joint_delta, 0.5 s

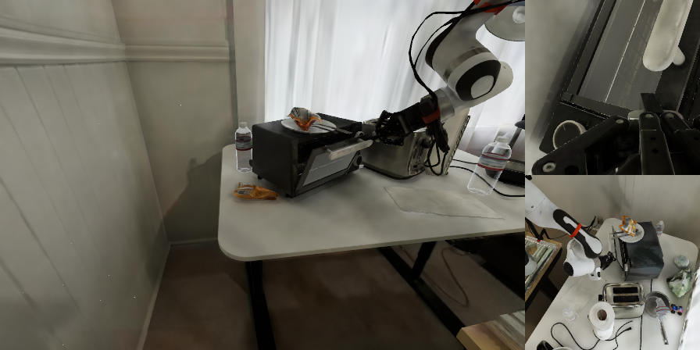R joints 27 14 -18 -134 101 137 -49, 561 201 174, 38 71 -59, 27 53 80, 1. Camera -81 684 413, 87 -17 -46, -19 -98 0

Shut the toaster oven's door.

R510539511581459528585499
